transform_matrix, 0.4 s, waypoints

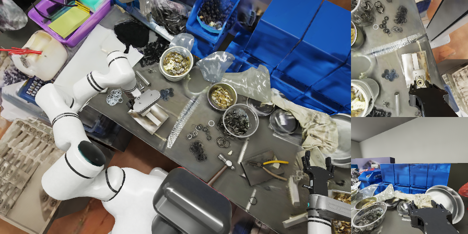R 420 -332 194, 93 24 -26, 26 -97 3, 64. L 259 336 81, 0 -1 -100, -95 30 0, 36. Camera 102 46 933, 22 15 -96, 55 -83 0
right matrix: 0.250 0.256 0.934 0.420 0.091 -0.966 0.241 -0.332 0.964 0.025 -0.265 0.194; gripper: 0.064
left matrix: -0.305 -0.952 -0.004 0.259 -0.952 0.305 -0.010 0.336 0.011 0.001 -1.000 0.081; gripper: 0.036

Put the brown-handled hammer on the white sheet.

left matrix: 0.118 -0.993 -0.028 0.249 -0.993 -0.117 -0.013 0.231 0.009 0.029 -1.000 0.096; gripper: 0.037
